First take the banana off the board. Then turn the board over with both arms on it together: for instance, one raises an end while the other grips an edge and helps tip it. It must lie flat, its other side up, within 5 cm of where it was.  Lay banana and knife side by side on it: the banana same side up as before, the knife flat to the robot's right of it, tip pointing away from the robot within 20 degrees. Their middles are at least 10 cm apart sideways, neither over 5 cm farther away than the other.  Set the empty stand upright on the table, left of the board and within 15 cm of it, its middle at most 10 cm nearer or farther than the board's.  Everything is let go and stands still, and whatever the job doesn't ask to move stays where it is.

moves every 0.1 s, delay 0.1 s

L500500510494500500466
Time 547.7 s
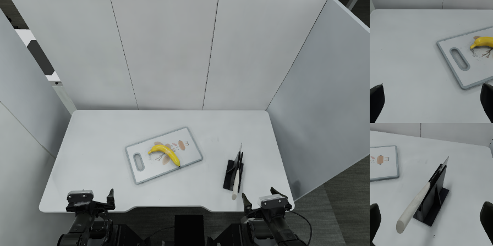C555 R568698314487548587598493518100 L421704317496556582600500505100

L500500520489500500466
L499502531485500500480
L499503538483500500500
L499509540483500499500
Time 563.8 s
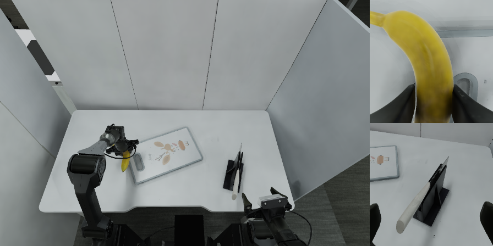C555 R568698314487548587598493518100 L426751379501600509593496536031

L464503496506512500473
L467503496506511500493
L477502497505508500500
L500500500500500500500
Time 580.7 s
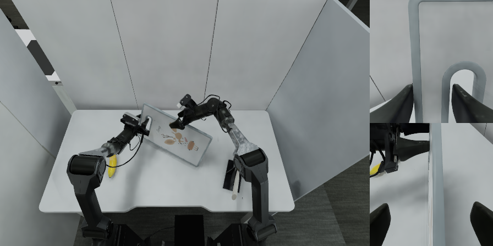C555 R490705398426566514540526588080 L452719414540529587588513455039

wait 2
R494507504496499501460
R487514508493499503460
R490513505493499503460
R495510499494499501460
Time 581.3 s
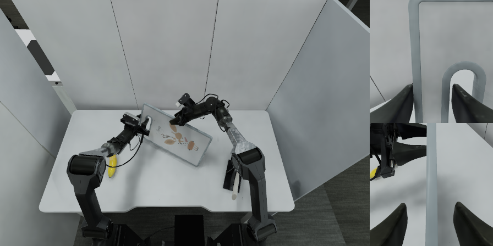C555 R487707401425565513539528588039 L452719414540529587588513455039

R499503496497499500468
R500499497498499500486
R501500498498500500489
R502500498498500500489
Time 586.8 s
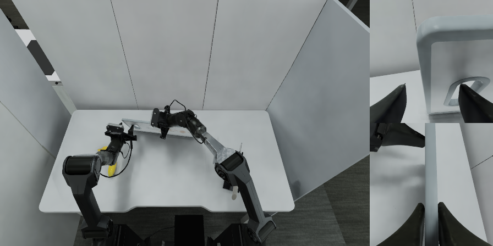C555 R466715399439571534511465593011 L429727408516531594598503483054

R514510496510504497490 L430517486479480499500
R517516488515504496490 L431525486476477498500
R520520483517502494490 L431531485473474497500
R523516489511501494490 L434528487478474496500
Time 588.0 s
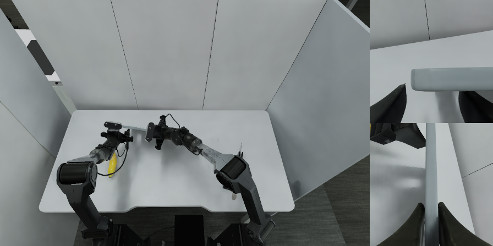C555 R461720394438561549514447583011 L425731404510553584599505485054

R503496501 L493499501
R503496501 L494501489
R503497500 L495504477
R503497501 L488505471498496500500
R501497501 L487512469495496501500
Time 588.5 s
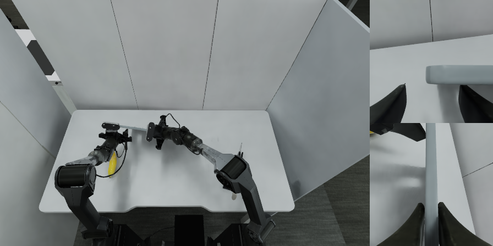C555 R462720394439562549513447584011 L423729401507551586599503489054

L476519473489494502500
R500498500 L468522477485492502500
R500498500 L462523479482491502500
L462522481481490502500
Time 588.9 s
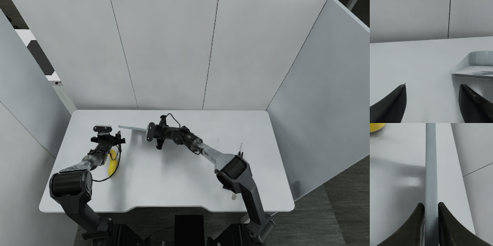C555 R462720394439563548512447584011 L413727396499554584600503499054

L463520482482490502500
L464520482483490502500
R502502494504500500490 L469522479483489502500
R503506488507499499490 L472524477482488503500
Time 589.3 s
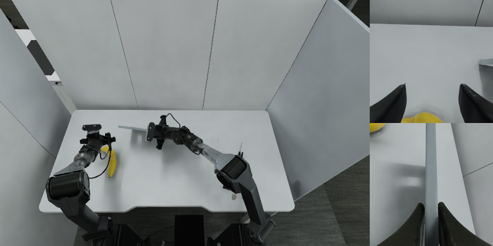C555 R463720393439563548512447584011 L400728394489564576599503512054

R505509481511498498490 L475526474480486502500
R506512478513497498490 L477526471479485502500
R507513476513496499490 L487529468477487500500
R508513476513495499490 L497531466476489498500
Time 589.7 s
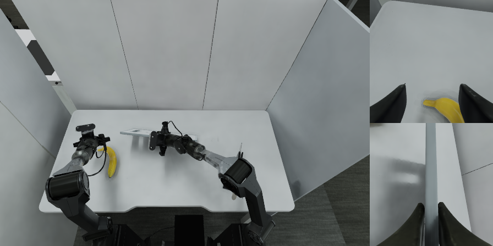C555 R466723387439559553508437578011 L392731389477573564596506528054

R509512475512493500490 L511530469475493496500
R509512475511492501490 L522529472475496495500
R509511474510491501490 L530528475475499493500
R509511475510491501490 L531528476476500492500
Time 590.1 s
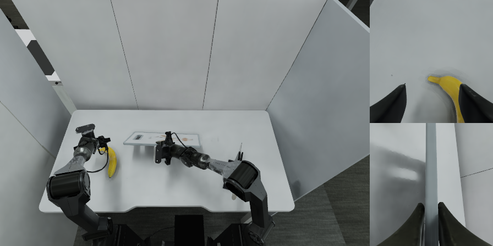C555 R470728379436553556500427569012 L393734384475584548592506538054

R506506482507494502490 L523525479480501494500
R505505485506494502490 L521523480481502494500
R505505486505494502490 L520522480481502494500
R504505486505494502490 L520522481482502494500
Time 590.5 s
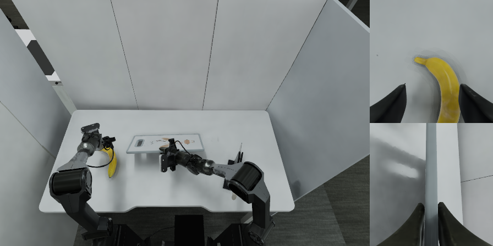C555 R474731374432549555495422563012 L400736382481591536592503540054

R502503487504495503490 L518521481483503495500
R501502489503496503490 L516521481484503495500
R501501491503497503490 L515520481485503496500
R500501492503497503490 L514519482485503496500
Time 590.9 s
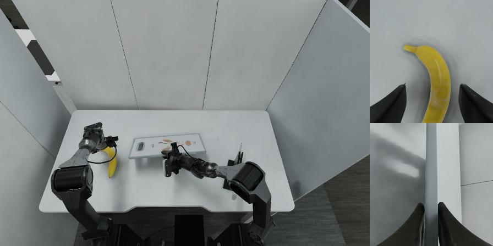C555 R476733370430546554492419559012 L404737381487595528591500541054

R500501492503497503490 L514519482486503495500
R500501492502497503490 L514519482486504495500
R499500492502497503490 L513519482486504496500
R498499494501498503490 L509518482488504498500
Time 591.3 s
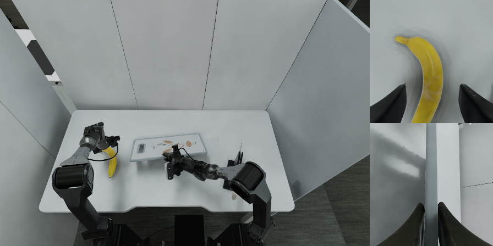C555 R478734368428545553491418556012 L407738380493597523591497541054

R497498496501498502490 L507517483489504499500
R497497497 L506516484490504500500
R496497497 L505516484490504500500
R496497497 L505516484491504500500
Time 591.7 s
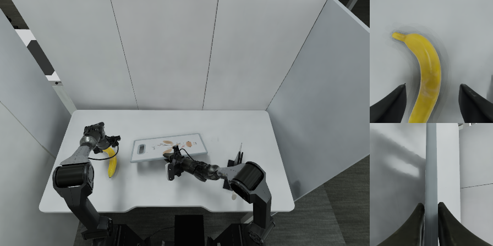C555 R478734368428544553490417556012 L408738380494597522591496542054

R497497498 L505517484491504500500
R497498499 L504514486492503500500
R497497499 L503510489494502500500
R497497499 L501506492496501500500
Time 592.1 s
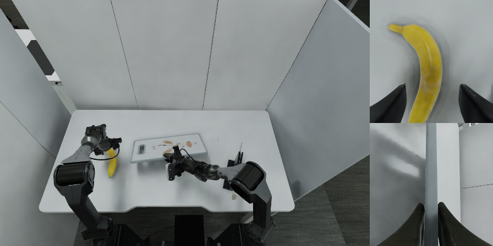C555 R478734368427544553490417555012 L409741377495599516592498539054

R497498499 L500503496
R497498499 L499501498
R498498499
R498498500
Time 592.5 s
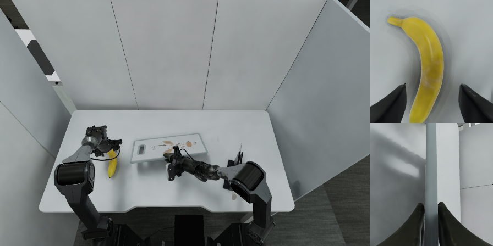C555 R478734368427544553490417555012 L410742376495599514592499539054

R498498500
R498499500
hold
hold
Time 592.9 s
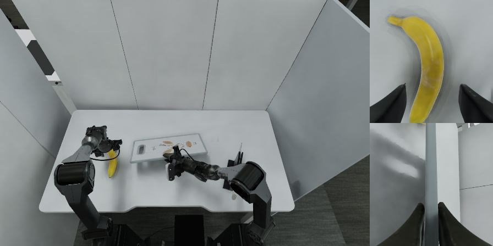C555 R478734368427543553491417555011 L410742376495599513592499539054

hold
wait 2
R500504498500500500540 L500500500501500500512
R500508496500500500540 L500500500501500500512
R501511496500500500540 L500499501501500500506
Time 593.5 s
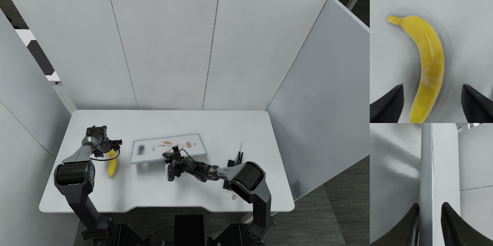C555 R477735367426543552491417556031 L410743375495599513592499539062

R503511498501501500540 L500498503
R504509501502501500540 L500498503
R504509502502501500528 L500498503
R504509503502502500511 L500498503
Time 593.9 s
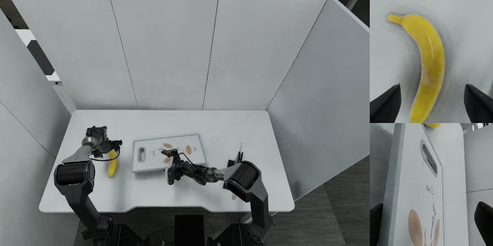C555 R477739364426544551490418556093 L410743375495599513592499539065

R504509504 L500498502
R504509505
R504510506
R505514505
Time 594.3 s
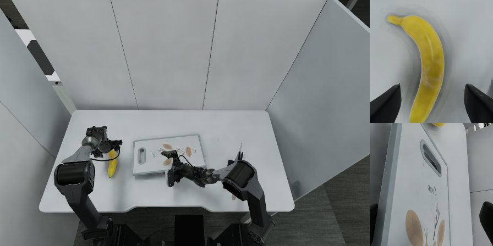C555 R477743364426544551490418556099 L410743375495599513592499539065

R506517504
R507513499499502500500
R507507495496502499500
R507503491493502499500 L500508501500501501500
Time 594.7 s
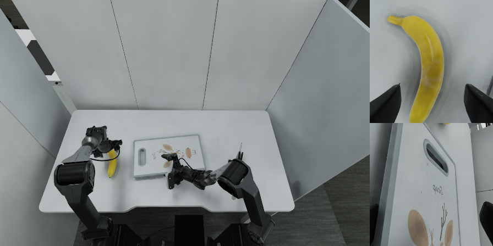C555 R477748362426544550490419557099 L410743375495599514592499539065

R507502488492502499500 L499516502
R507500487491502499500 L499526502500502501500
R507499487492501498500 L500536500
R511497490493501496500 L500539499498502500500
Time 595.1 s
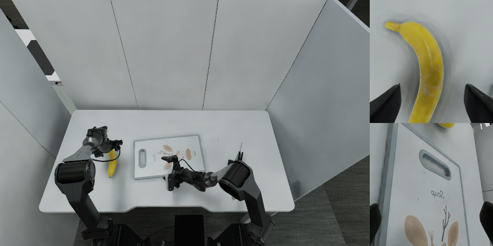C555 R476747358425545548494423563100 L409746377495599516592499538065

R514493492495500494500 L500539499498503500500
R516488495497500494500 L500534498498503501500
R516488496498500494500 L500527497
R516492497498501494500 L500521497
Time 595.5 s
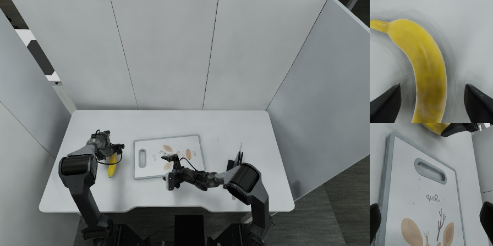C555 R477740356424546546495425566100 L409756378495598517593499536065

R515497498498501494500 L501517496
R514500499498501493500 L501513495
R514502499498500493500 L502510494
R513503499498500494500 L502509494
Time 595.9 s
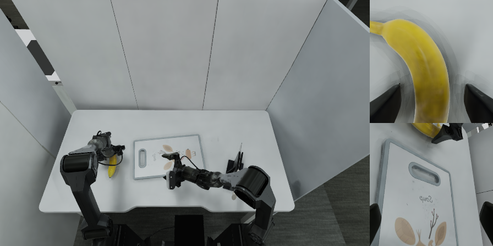C555 R478735355424547546494425566100 L409759379494598517594499535065

R513503500499501494500 L502508494
R514503501499501494500 L501508494
R514503501499501494500 L501508494
R513505501498502494500 L501506495
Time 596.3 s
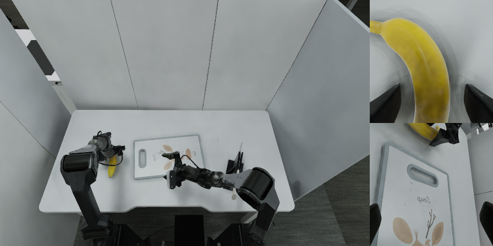C555 R478732355424547545494425566100 L409760378494598516594500535065

R513509502498502494500 L501504497
R512511502498502494500 L501502498
R512511502499501495500 L500500499
R512510502499501495500
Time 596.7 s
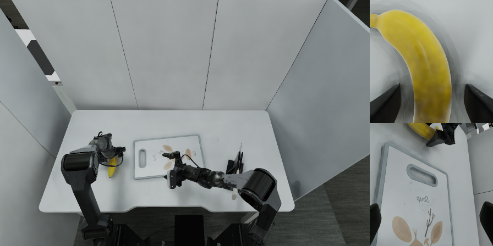C555 R479731354424547545493426566100 L409762377494599515594500535065

R511510502499501495500
R509509502499501495500
R506506501499501496500
R504503500
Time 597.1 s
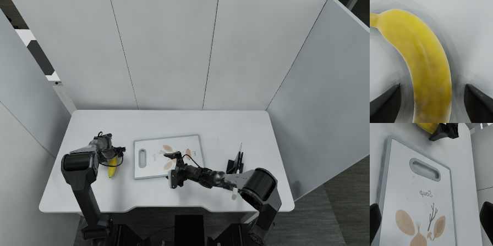C555 R481733355427550546492427568100 L409762377494599515594500535065

R502501500
hold
hold
hold
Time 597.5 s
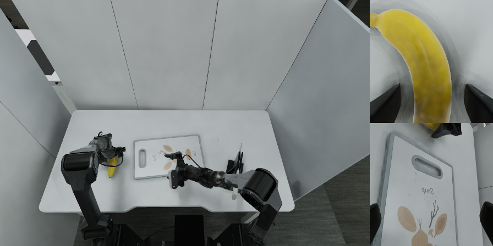C555 R482733355427552545490427568100 L409762377494599515594500535065

R506492502499503501500 L500500500501501500460
R513484503498505502500 L500501500501501500460
R521475504497509502500 L500501501501501500460
R525471505495511503500 L500500501500500500464
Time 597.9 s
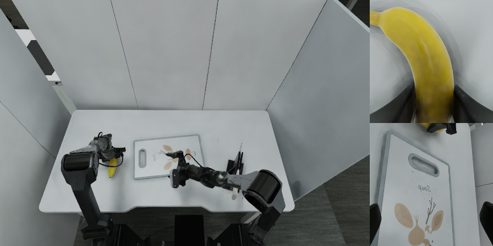C555 R484730355428551547492427568100 L409762377494599515594500535035

R527470505494512504500 L500500501500500500465
R528471505493513505500 L500500501501500500466
R529472504493513505500 L500500501500501500466
R529473504493513505500
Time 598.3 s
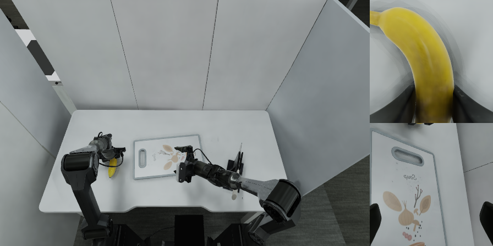C555 R493719357433551554504429571100 L409762377494599515594500535034

R531475503493514506500 L503491501
R533476502493514506500 L507482501500502500490
R535479501492514506500 L520480502500506500490
R536480501492514506500 L532480504501510500490
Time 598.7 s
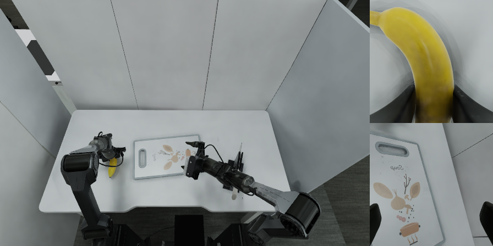C555 R504709358439550561518434573100 L411760377494599514594500534034

R537483500491515506500 L540485505501512500490
R538485499491515507500 L543488506501513500490
R539488497491515507500 L543490506500513500490
R540489497491515507500 L543491505500512500490
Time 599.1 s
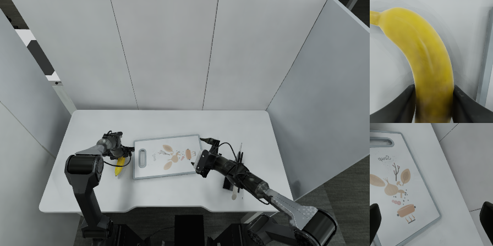C555 R516702359447551567535442573100 L423757377497599515598500520034

R540491496491515506500 L543493505500512500490
R540492495491515507500 L543495504500512500490
R540493493491516507500 L543497503499512500490
R539494493491517507500 L543498503499511500490
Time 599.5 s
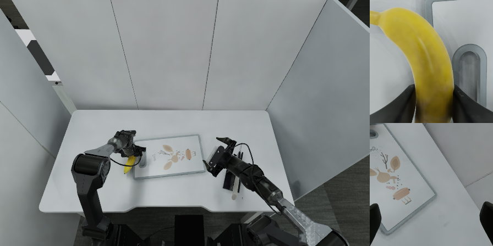C555 R530698357455554571552451570100 L438755379499599515600500505034

R539496492491518508500 L543498503499511500490
R541497492491518508500 L544499503500511500490
R541497491492519507500 L544499503500510501490
R540498489491519508500 L544499503500510501490
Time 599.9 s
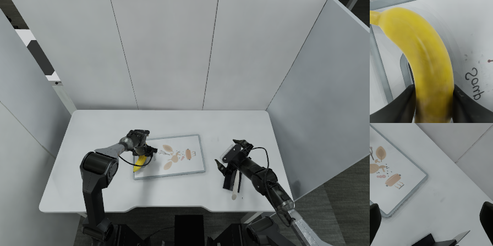C555 R544696355466557575569461561100 L452755380501599515600500491034

R539499488491520509500 L543499503500509500490
R540499488491521508500 L542500503501509500490
R537499488492521509500 L533506502501507500490
R536498488492522510500 L525512501500504500490
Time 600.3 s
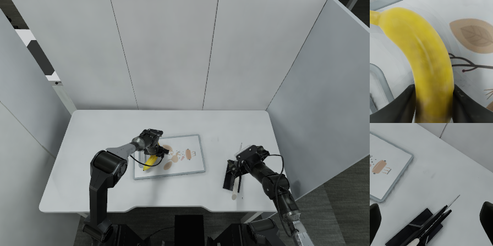C555 R559697351480563575584472547100 L466756380503599515598500480034

R534497488493522510500 L513510501
R533496488493522510500 L507504503
R532496489493521510500 L504500504
R529496490494520509500 L504500503
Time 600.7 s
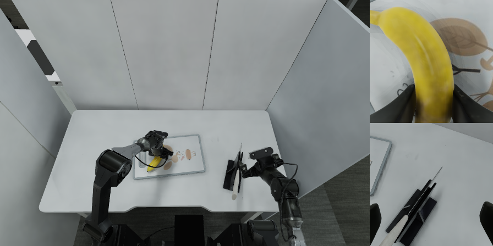C555 R571698346493569572595484525100 L470759380503599514597500477034

R518496494496514507500 L503500502
R515496495497512506500 L503500502
R515495496497512506500 L503500502
R515495496497511506500 L502500502
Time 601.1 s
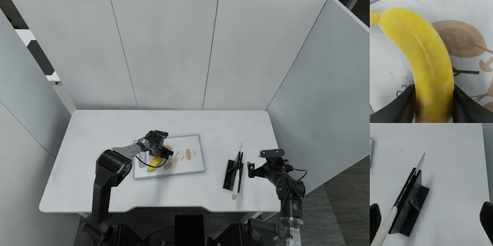C555 R579699343501574568599491509100 L471759381503599515597500477034

R512495497498510505500
R509495498499508504500
R508496499499507504500
R509496499499507503500
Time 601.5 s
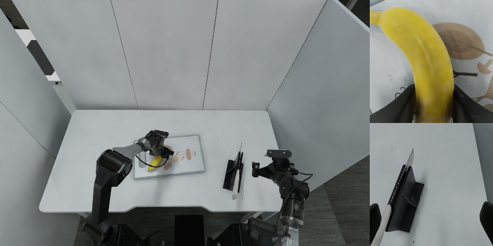C555 R583698341505576565600496498100 L471759381503599515597500477034

R508496500498506504500
R508496500498506504500
R506497501499505503500
R503498503499503502500
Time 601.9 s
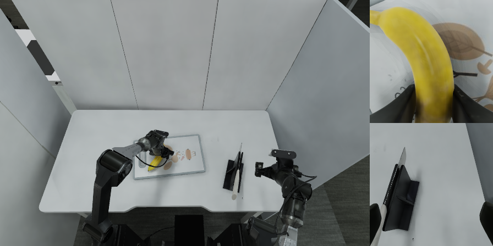C555 R585698340507577564600498491100 L471759381503599515597500477034

R501498504
R501498504
R501498504
R501498504
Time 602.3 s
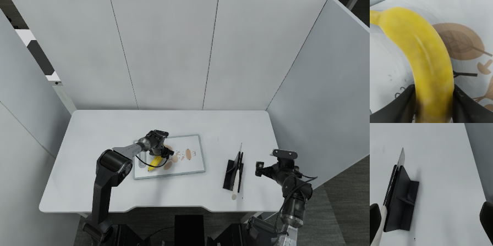C555 R586698340508577563599500489100 L471759381503599515597500477034

R500498503
hold
hold
hold
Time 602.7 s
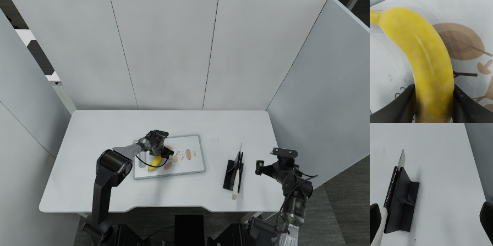C555 R586697341507577563599500489100 L471759381503599515597500477034

hold
L500500499500500500526
L500500499500500500526
L500500500500500500521
hold
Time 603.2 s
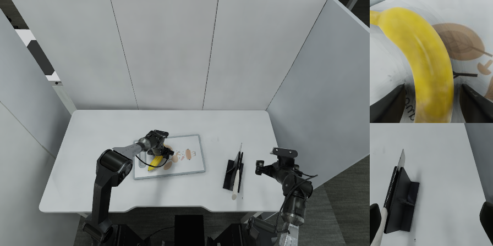C555 R586697341507577563599500489100 L471759381503599515597500477057

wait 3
L500489499
L500479499
L504468498503500498500
L509461497506499496500
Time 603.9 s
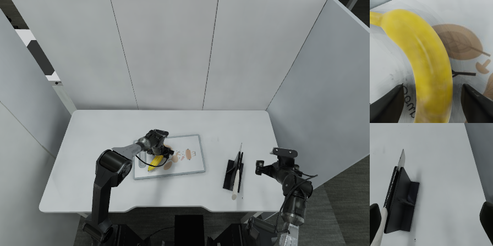C555 R586697341507577563599500489100 L471756381503599515597500477059

L516461494510497491500
L520465489513495488500
L524470485514495485500
L527472484514495483500
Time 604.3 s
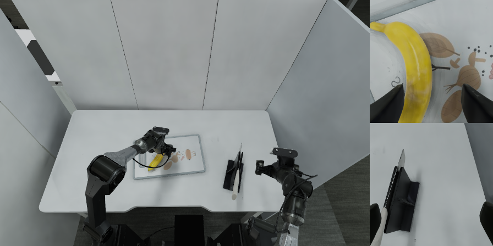C555 R586697341507577563599500489100 L476744379512596527598494480059

L528476482512496482500
L529479479511497482500
L529482476509498482500
L530484475508499481500
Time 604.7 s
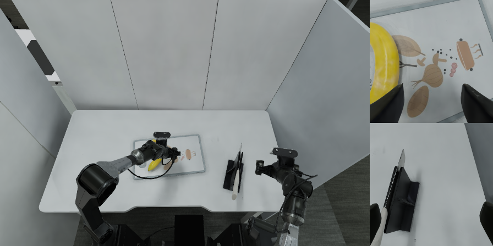C555 R586697341507577563599500489100 L486737373528587540596478482059

L530486474507499481500
L530487473506499480500
L530488472504500480500
L530488472503501480500
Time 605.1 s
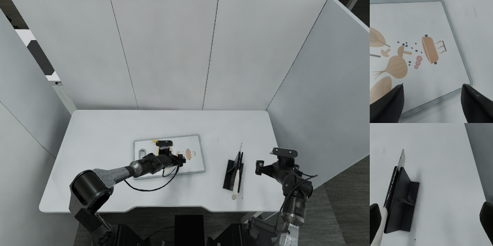C555 R586697341507577563599500489100 L496734364544577546590460481059

L529489471502502481500
L529490471501501480500
L528490471499501480500
L528490471498501480500
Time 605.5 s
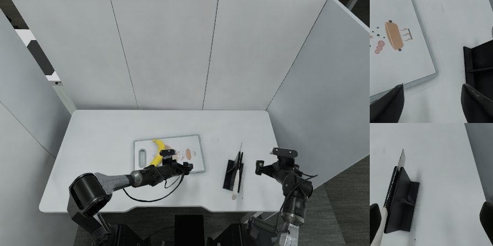C555 R586697341507577563599500489100 L506732354560565546579443478059

L528491471496501480500
L528494470496503481500
L528496470495503481500
L528497470494503481500
